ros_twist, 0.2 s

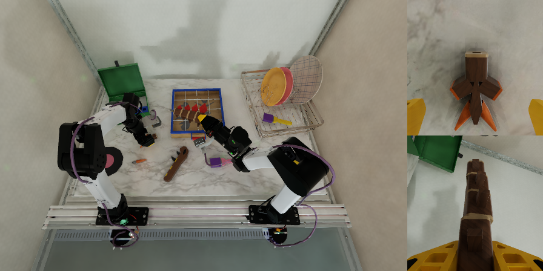R 332 -10 220, 66 74 13, -32 12 94, 22. L 355 247 55, 13 -22 -97, -86 -51 0, 86. Camera -116 -2 854, 51 -2 -86, -1 -100 2

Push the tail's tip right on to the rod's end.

right_twist: {linear: {x: 0.000, y: 0.000, z: 0.000}, angular: {x: 0.00, y: 0.00, z: 0.00}}
right_gripper: {position: 0.000}
left_twist: {linear: {x: -0.022, y: -0.019, z: -0.100}, angular: {x: 0.02, y: 0.06, z: -0.07}}
left_gripper: {position: 0.087}
